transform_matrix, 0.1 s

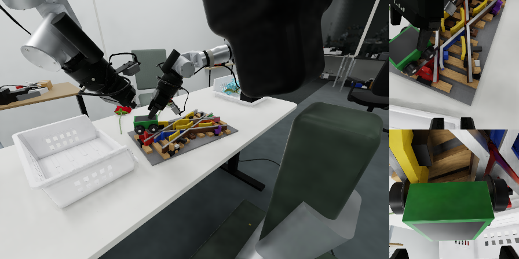R 382 122 129, 32 52 -79, -85 53 0, 87. L 243 273 242, 14 -60 -79, -97 -22 0, 16. Camera -295 509 447, 62 -62 -48, -70 -71 0
right matrix: -0.419 -0.850 0.318 0.382 -0.675 0.526 0.517 0.122 -0.607 0.002 -0.795 0.129; gripper: 0.087
left matrix: 0.174 -0.975 0.140 0.243 -0.768 -0.224 -0.600 0.273 0.616 -0.003 -0.787 0.242; gripper: 0.016

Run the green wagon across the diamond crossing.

right matrix: -0.419 -0.849 0.322 0.375 -0.674 0.528 0.517 0.104 -0.609 0.000 -0.793 0.160; gripper: 0.088
left matrix: 0.175 -0.974 0.142 0.243 -0.768 -0.225 -0.599 0.273 0.616 -0.004 -0.788 0.242
